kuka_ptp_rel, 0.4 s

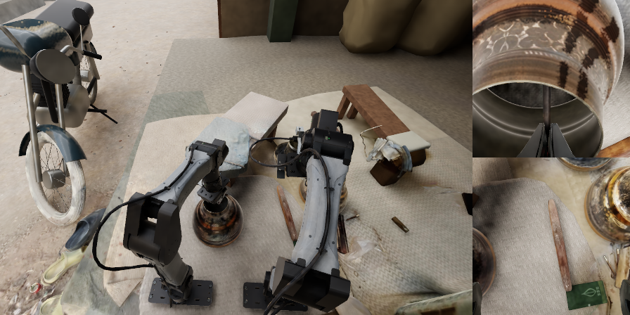R joints -14 78 100 -85 -6 -12, 276 -199 313, 46 0 -89, -1 -100 0, 98. L joints -16 92 79 -77 6 -76, 263 52 146, -3 -10 -99, 86 -52 2, 5. Camera -120 -28 802, 67 3 -74, 5 -100 1

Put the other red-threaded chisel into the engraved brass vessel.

L: PTP_REL {A1 0.04, A2 0.27, A3 -2.98, A4 3.09, A5 -0.07, A6 -0.05}
L: GRIP(0.6)
